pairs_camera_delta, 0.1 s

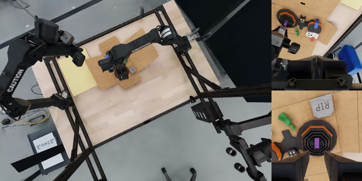R -99 -147 802, -7 11 99, 27 96 -9, 25. L -287 -212 614, 40 -29 87, -73 -67 12, 0. Camera 871, -1 -9 -100

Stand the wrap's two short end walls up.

R: position x=+0 y=-1 z=+1 rotation rx=+0.3 ry=+0.0 rz=+0.0 grip=-25 | L: position x=-1 y=+0 z=+0 rotation rx=+0.0 ry=-0.3 rz=-0.3
